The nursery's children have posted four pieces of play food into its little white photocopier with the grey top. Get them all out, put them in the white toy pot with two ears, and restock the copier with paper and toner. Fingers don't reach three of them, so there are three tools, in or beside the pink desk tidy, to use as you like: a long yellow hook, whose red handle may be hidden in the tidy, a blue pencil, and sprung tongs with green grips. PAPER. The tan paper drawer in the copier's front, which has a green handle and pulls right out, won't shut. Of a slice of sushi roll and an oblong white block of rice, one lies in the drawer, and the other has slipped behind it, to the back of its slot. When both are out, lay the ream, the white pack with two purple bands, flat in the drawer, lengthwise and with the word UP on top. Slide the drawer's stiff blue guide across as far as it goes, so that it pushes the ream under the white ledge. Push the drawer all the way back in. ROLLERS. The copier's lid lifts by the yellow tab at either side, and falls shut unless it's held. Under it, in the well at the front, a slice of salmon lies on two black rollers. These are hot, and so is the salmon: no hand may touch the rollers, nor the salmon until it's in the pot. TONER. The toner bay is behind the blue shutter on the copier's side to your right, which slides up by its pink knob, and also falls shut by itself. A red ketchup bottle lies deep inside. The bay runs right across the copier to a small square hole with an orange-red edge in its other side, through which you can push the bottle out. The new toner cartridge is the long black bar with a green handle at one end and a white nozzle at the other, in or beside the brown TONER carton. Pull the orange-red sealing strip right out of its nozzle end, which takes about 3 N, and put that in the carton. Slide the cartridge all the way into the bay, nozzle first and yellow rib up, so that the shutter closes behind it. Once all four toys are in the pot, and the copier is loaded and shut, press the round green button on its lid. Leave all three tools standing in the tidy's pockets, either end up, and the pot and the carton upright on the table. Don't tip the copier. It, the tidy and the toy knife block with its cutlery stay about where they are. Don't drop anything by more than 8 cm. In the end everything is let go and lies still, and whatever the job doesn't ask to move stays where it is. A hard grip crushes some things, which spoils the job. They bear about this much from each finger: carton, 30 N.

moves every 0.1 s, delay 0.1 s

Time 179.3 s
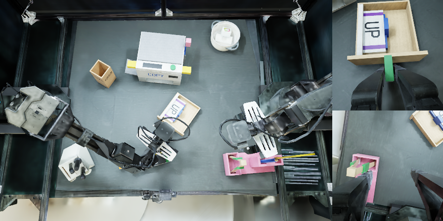C575 R549680275465593488475503597059 L499722290541565564583502444011

R519500464502510499500 L479485499500486496490
R520502463502510499500 L479485500500487496490
R519503464502509499500 L481485500499487496490
R513501472501506500500 L487485499499491497490
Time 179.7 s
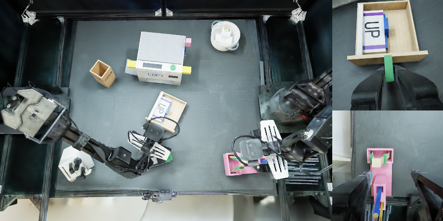C575 R558681264467594495490502599059 L490722291530565570591502460012

R505498484 L487487503500490497490
R499496493 L485488507500488497490
R496495495 L491489512500490497490
R496496495 L498490514500493496490
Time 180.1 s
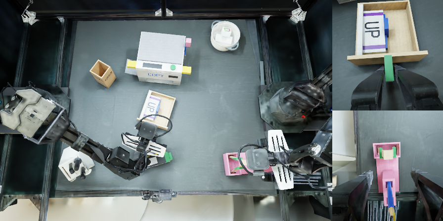C575 R561682260468595497494501600059 L483722292520565574596502472012

R496496495 L502490515500495496490
R497495495 L505490515500496497490
R498497496 L506491514500497497490
R499498498 L507490513500498497490
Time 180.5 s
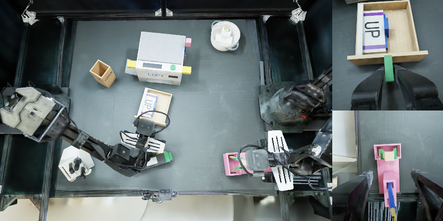C575 R561681260467594497494501600059 L482722295517564574597501476011

R499499499 L507491511
L507491512
L506491512
L506492512500498498490
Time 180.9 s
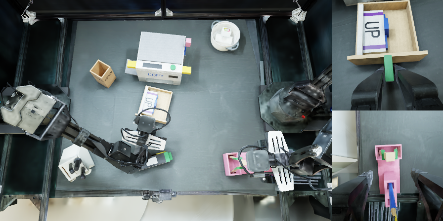C575 R561681259466594497494501600059 L483722297517565574597501477011

L506492511
L506492509
L505492507
L504492506
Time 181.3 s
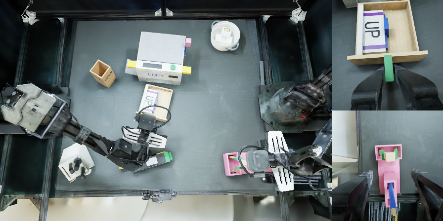C575 R561681259466594497493501600059 L483722299517565574597501478011

L504492506
L504492505
L503493501
L503494498
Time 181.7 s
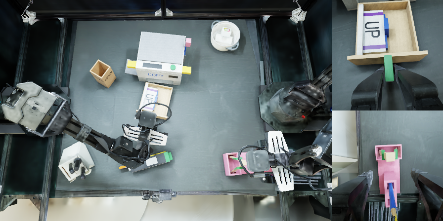C575 R561681259466594497493501600059 L484722301516565575598500479011

L502496499
L501498498
L501498498
L501499498
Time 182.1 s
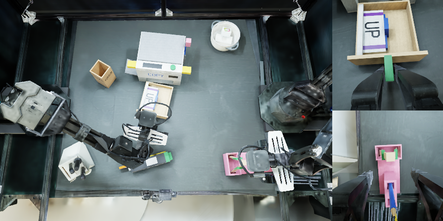C575 R561681259466594497493501600059 L484721301516564575598500479011

L501500499
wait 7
R501499500 L501499503
R503498500 L501498506
R500509500 L500498508499499500490
R496519499 L499499512
R494525501 L497500514499497501490
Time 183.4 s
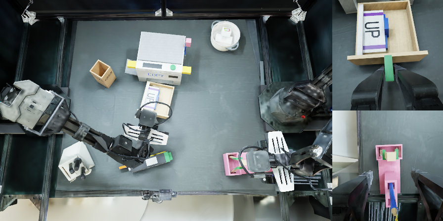C575 R561682259466594496493502600059 L485720301518565574598498478011

R494526502 L496501514499497501490
R494524504 L498502513500496502490
R494522504 L499503512500496502490
R495520505 L502504511500495502490
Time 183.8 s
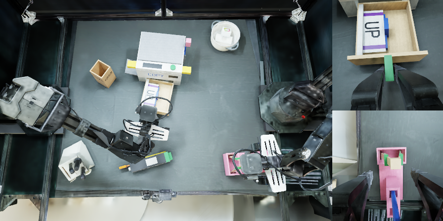C575 R559690258466594495492502600059 L485719305516565574598498481011

R495520504 L504504511500495501490
R495519505 L504505512501495501490
R496520505 L503506514501495502490
R495518504 L502506514501496502490
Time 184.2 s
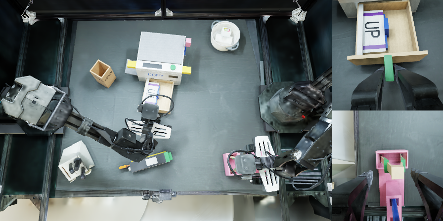C575 R557695258466594495492502600059 L487719305514566574599497484011

R496516504 L500506515501496502490
R497513504 L500505515501496502490
R498509505 L500506515501496502490
R499508505 L499506515501497502490
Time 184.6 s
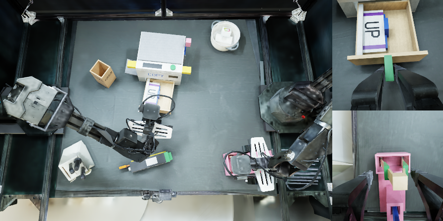C575 R556699257466594495492502600059 L487719305513566574599497484011

R499508505 L498505515501497501490
R499509505 L499503514501497501490
R499509505 L499503513501497501490
R498509505 L499503513501497501490
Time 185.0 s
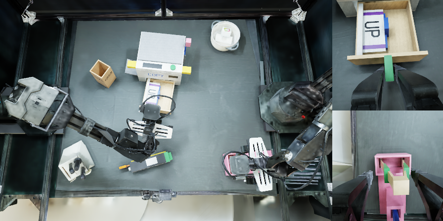C575 R555701257466594495492502600059 L487719305513566574599498484012

R499508506 L499502514501497501490
R499506505 L499502513501497501490
R500505505 L499502514501497501490
R500504504 L499502513501497501490
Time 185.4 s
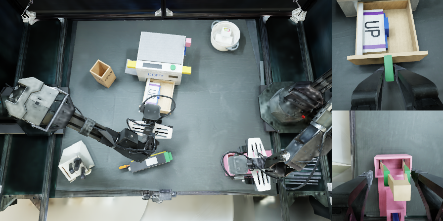C575 R555703257466594495492502600059 L487719305513566574599498484012

R500503505 L499502513501497501490
R500503505 L499503514501496501490
R500502504 L499503514501497501490
R500501502 L499502513501497501490
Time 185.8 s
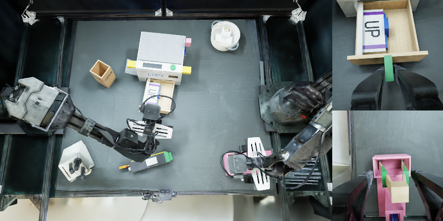C575 R555703258466594496493501600059 L487720305513566574599498484011

R501501502 L499502514501497501490
L499502513501496500490
L499502514501497501490
L499502513501497501490
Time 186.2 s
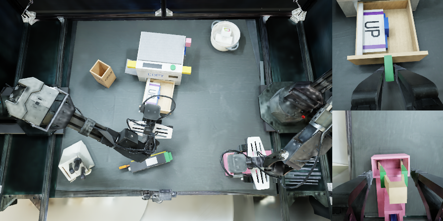C575 R555704259466594497493501600059 L487720305513566574599498484011

L499502514501497501490
L499502514501497500490
L499502513501497500490
R500500499500499500472 L497502510501498501490
R500500500500499500472 L495501506501500501490
R500499500500499500483 L493501503501502501490
L491501499501503500490
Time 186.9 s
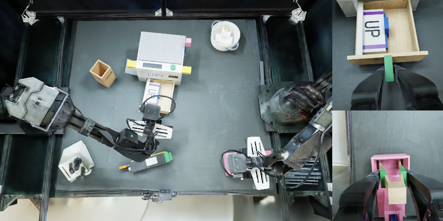C575 R555704259466594497493501600035 L487720305513566574599499484011

L490499496501504500490
L490498493500503500490
L491497493
L491497494
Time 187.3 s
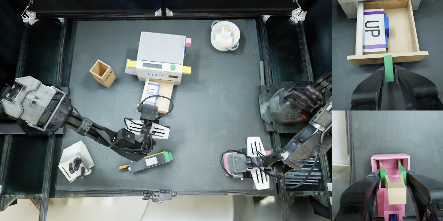C575 R555704259466594496493501600034 L485720306515565574598500481011

L493497493
L495498492
R500494500 L495499491
R499489500 L496498491
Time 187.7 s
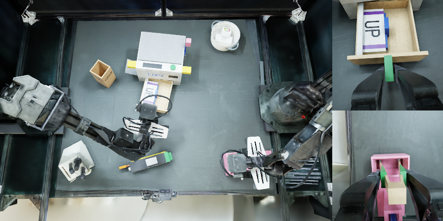C575 R555704259467594497493501600034 L484720306515565574598500481011

R499485499 L495499492
R497482498 L496498491
R497481496 L496499493
R497481496 L496500495
